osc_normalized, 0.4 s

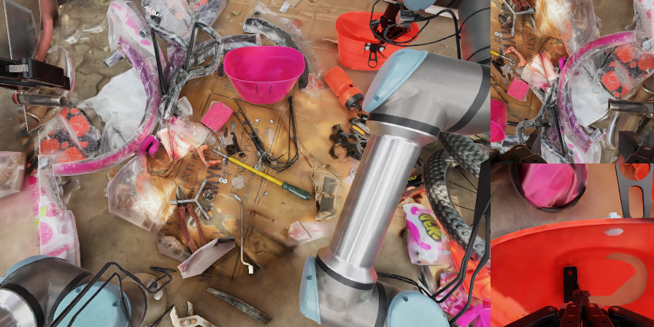R 847 -451 73, 0 0 -100, 16 99 0, 3. L 378 366 420, 49 2 -87, -1 100 2, 87. Camera 84 -6 764, 39 4 -92, 2 -100 -3

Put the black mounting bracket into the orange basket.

[0.001, 0.005, -0.015, -0.004, -0.003, -0.001, 0.56, 0.000, 0.000, 0.000, 0.000, 0.000, 0.000, -0.99]
